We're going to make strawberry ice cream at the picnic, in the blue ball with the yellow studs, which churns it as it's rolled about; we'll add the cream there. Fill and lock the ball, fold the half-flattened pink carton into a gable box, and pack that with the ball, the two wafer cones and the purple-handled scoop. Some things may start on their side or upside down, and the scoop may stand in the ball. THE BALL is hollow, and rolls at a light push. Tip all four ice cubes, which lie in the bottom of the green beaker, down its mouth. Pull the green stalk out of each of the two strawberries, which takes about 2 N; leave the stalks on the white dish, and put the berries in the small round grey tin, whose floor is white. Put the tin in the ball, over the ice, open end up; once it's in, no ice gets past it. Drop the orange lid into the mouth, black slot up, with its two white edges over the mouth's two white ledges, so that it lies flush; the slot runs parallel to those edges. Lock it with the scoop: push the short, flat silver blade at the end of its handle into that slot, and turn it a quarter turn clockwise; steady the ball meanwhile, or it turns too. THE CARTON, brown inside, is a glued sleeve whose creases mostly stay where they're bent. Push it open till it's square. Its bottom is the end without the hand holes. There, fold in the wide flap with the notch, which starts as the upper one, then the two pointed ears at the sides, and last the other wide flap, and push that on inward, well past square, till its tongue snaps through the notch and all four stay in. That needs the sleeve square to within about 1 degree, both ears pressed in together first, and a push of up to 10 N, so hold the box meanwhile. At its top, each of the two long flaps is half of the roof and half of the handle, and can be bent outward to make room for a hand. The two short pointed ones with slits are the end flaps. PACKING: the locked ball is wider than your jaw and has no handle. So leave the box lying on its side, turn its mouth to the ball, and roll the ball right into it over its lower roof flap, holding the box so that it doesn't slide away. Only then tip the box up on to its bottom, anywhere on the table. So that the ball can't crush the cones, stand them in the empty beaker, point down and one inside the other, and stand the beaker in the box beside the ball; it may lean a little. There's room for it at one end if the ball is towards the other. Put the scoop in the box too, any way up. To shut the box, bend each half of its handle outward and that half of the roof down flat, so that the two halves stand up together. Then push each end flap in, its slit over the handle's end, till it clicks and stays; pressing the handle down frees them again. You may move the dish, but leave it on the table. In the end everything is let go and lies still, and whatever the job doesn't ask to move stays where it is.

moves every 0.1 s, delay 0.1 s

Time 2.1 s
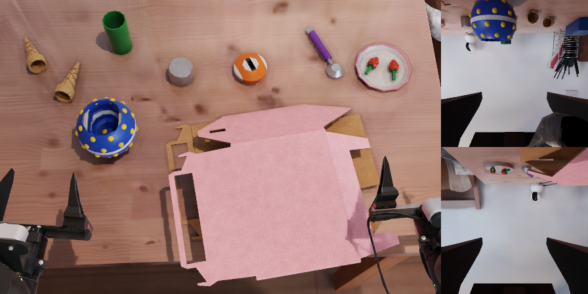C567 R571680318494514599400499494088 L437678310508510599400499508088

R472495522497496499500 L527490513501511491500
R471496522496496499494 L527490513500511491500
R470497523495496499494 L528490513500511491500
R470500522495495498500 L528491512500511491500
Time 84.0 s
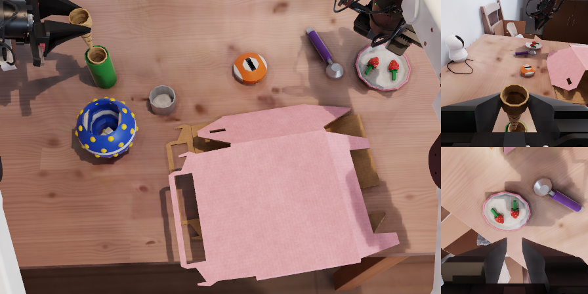C567 R571695378523594525420504560020 L446676376589539524525501403033

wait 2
L502511499
L503521499
L502525501
L502521502
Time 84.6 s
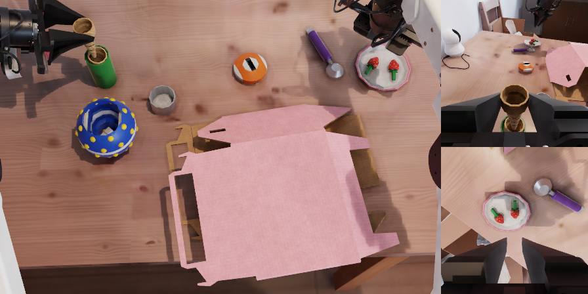C567 R571695378523594526420504560020 L447681376590539522525498403033

L501514502
L501511502
L501511501
L501512500
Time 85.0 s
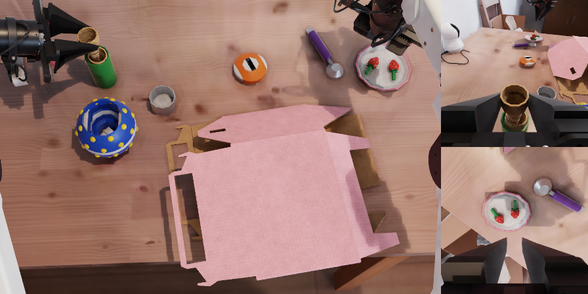C567 R571695378523594526420504560020 L447689376589538523525499403033

L501507500
L501506501
L501506501
L501508501
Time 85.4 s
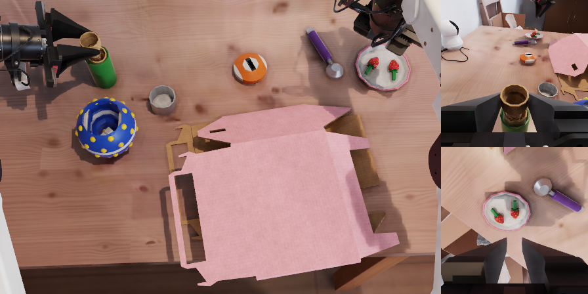C567 R571695378523594526420504560020 L447692376589538523525500403033

L502509500
L501510500
L501509500
L501508499498499500517
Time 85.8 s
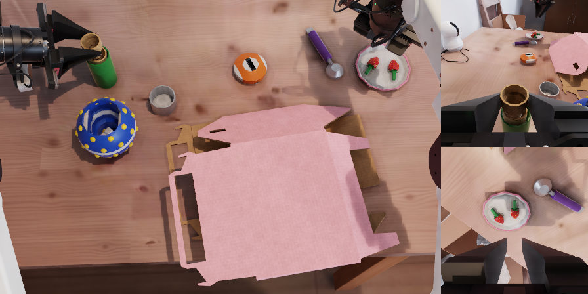C567 R571695378523594526420504560020 L447693376590537524525501403033

L501508499498499500517
L500504500499500501512
hold
hold
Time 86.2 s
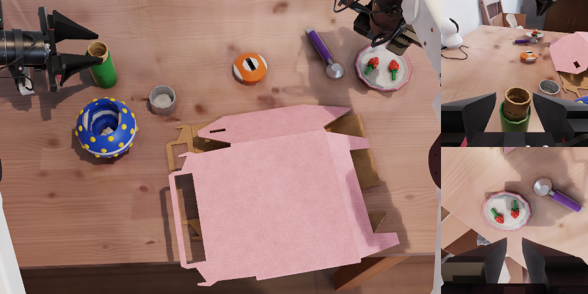C567 R571695378523594526420504560020 L447694376590537524526500403050

L501503499
L501503500
L501502500
L500502500
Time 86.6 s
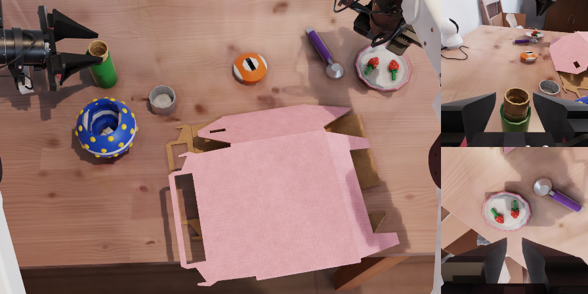C567 R571695378523594526420504560020 L447694376590537523525500403050

L500502499
L500502499
L500502500
hold
hold
L500502499
L500502499
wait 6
R499515499 L492493498500500500507
R498530498 L483487496500500500507
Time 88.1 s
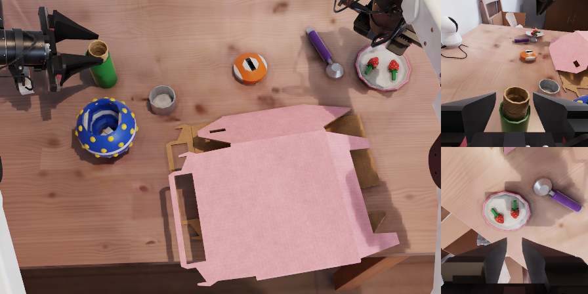C567 R571695378523594526420504560020 L447695376590538523525499403050

R497530500 L480486495
R496528503 L486489494501501500500
R496531503503499500500 L493490493503503500500
R497528502 L496491494504504501500
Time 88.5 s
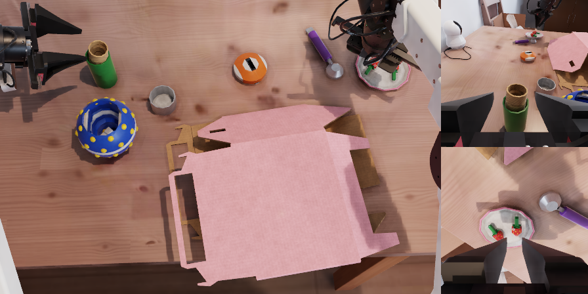C567 R571708376524594524420505560020 L441690375589538523525501403056

R499523506 L505494494508507502500
R502523508 L514496493512510504500
R503520506 L521496493515512505500
R503514504 L523495494516513505500
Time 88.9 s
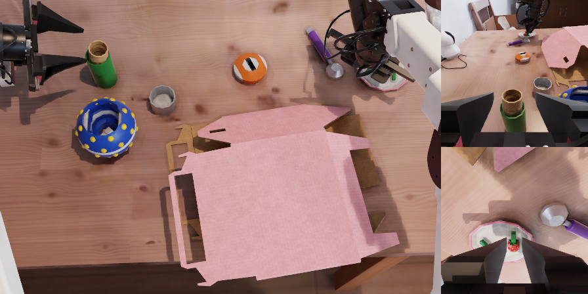C567 R571716377523594526420503560020 L442688373590539520517510402056

R501506503 L522493494517513505500
R500503502 L521493493518513505500
R500502501500499500494 L521494493518513505500
R500503500500499500494 L521493494518512505500
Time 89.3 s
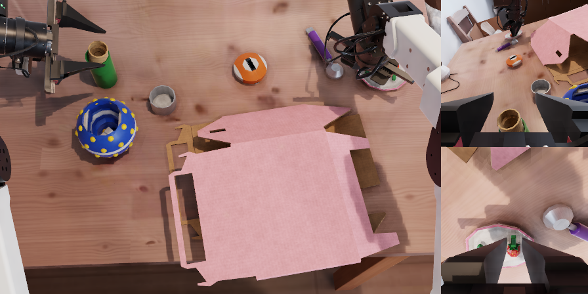C567 R571719378523594526420503560019 L452687370590542512498532405056

R500503500500500500490 L522493494518512505500
R500502500500500500491 L522493495519513506500
R500501501500500500493 L521493496519513506495
R500501501500500500495 L521494495518513505495
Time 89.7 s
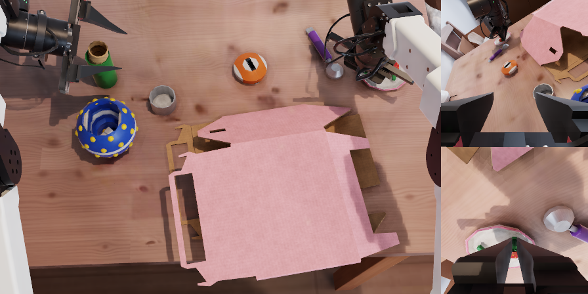C567 R571719378523594526420503559006 L461685368588546506480549415056

R500496501500500500495 L519493496517512505495
R501493500500500500495 L516493497516510504500
R501491499499500500495 L513494498514508503500
R500493499499500500504 L507495500509505502500
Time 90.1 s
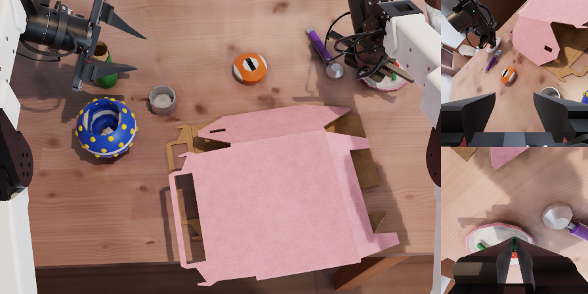C567 R571718378523594526420503559005 L468684366586550502467560427051

R500493500 L506496500508504502500
R500493500 L506496500507504502500
R500492500 L508497499508505502500
R500492500 L509495499508505501500
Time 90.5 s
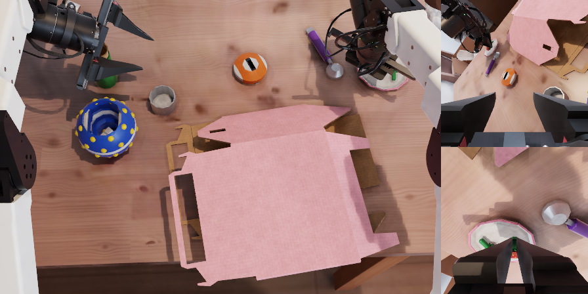C567 R571716378524594525420504559005 L471684365585553502460566436051

R500492499 L508496499508505502500
R500493500 L506495500507504501500
R500495500 L504495501505503501500
R500497500 L501495502504501500500
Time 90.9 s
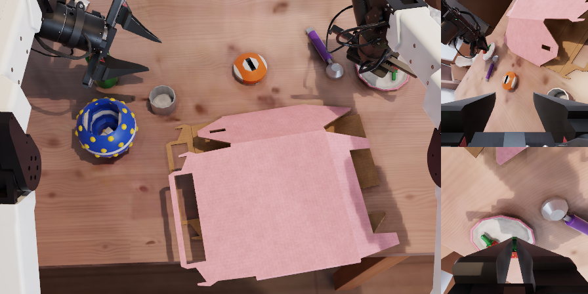C567 R571714378524594525420504559005 L473683364584554500456569442051

R500498500 L501497501
R500498500
R500498500 L500496502
R500498500 L500496501
